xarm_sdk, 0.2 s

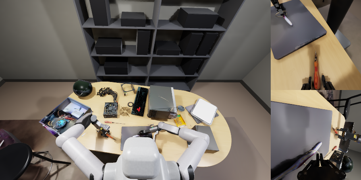R 349 -25 50, 0 82 -57, 0 57 82, 1. L 355 282 24, -27 -48 -84, -87 50 0, 31. Camera -67 59 1172, 67 -5 -74, -3 -100 3
right.set_servo_cartesian([349.0, -24.7, 50.0, 125.0, -0.1, -179.9])
right.set_gripper_position(17)
left.set_servo_cartesian([355.1, 282.3, 24.0, -179.8, -33.3, -120.0])
left.set_gripper_position(378)

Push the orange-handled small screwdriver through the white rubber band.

right.set_servo_cartesian([349.0, -24.8, 49.9, 125.0, -0.1, -179.9])
right.set_gripper_position(0)
left.set_servo_cartesian([355.0, 282.3, 18.0, -179.7, -33.4, -120.0])
left.set_gripper_position(391)
